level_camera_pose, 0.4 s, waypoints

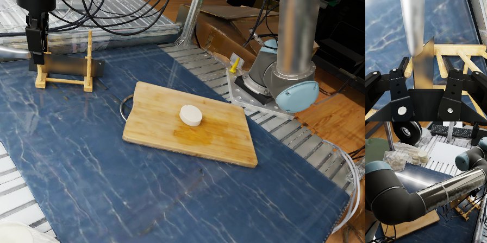R -246 368 577, 1 100 0, -25 1 97, 55. Camera 449, 18 63 76, 96 -28 0
R438592394501600500475501597055

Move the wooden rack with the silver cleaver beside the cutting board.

R438589394501600500475501597015
